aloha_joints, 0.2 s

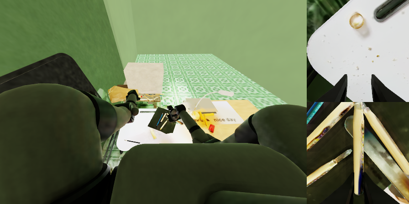R joints 0 7 -17 -91 5 72 -2, 493 -110 34, 25 9 -97, 30 -95 -1, 11. L joints -30 -8 16 -42 -77 43 -64, 578 258 75, 1 0 -100, -60 -80 0, 31. Torso joints 252. Base. Camera 64 58 726, 69 0 -72, 0 -100 0
[-0.521, -0.134, 0.279, -0.731, -1.342, 0.757, -1.116, 0.34, -0.001, 0.125, -0.303, -1.583, 0.082, 1.249, -0.029, 0.12, 0.252, 0.000, 0.000, 0.000]

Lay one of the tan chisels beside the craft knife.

[-0.521, -0.134, 0.279, -0.731, -1.342, 0.757, -1.116, 0.34, -0.001, 0.138, -0.303, -1.658, 0.102, 1.316, -0.028, 0.00, 0.252, 0.000, 0.000, 0.000]
